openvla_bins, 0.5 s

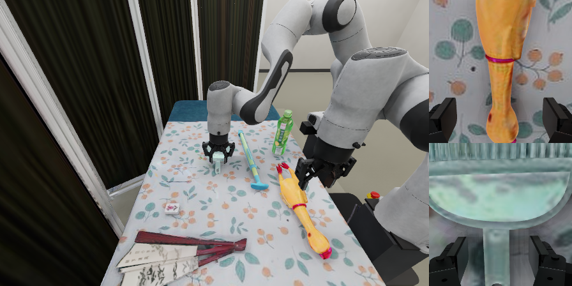R 17 74 791, 0 81 58, 100 2 -3, 48. L 279 113 497, 1 81 59, 99 -7 8, 66. Camera 550, 0 -81 -59

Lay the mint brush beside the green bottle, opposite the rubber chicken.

128 128 128 128 128 128 24 128 128 128 128 128 128 197
